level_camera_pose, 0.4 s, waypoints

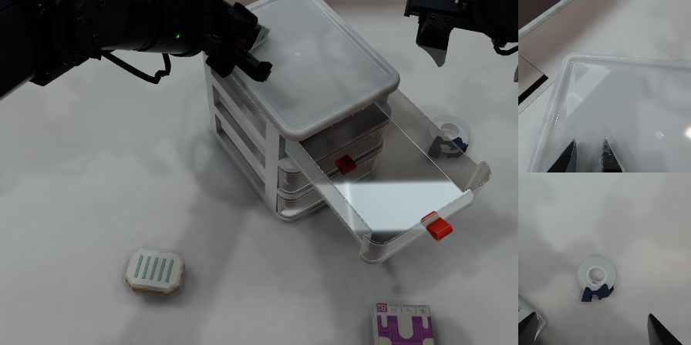R 226 472 447, 7 97 24, 97 0 -26, 75. L -7 434 457, 61 59 53, 66 0 -75, 13. Camera 601, 0 83 55, 100 0 0
R557618362507597524597500474075 L498608364561559553566500425013

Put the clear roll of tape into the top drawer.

R555632361507598517593499464076 L497612363559563551566498425013
